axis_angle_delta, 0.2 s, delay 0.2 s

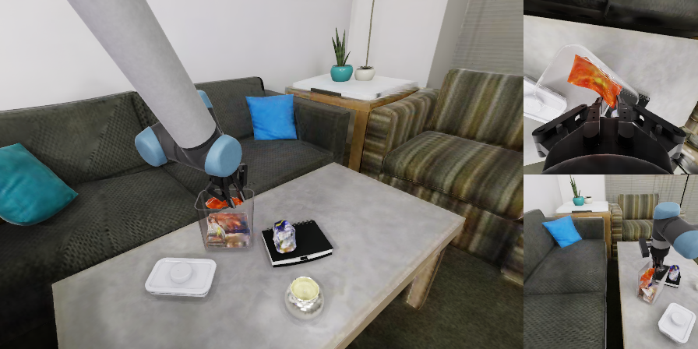R 730 163 149, 22 -17 -96, 96 -15 25, 24. Camera 309 -323 569, 65 59 -47, 66 -75 -2

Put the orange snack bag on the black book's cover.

position: 1.9 -2.0 6.9; rotation: 0.01 -0.07 1.00 1.3; gripper: 0.8
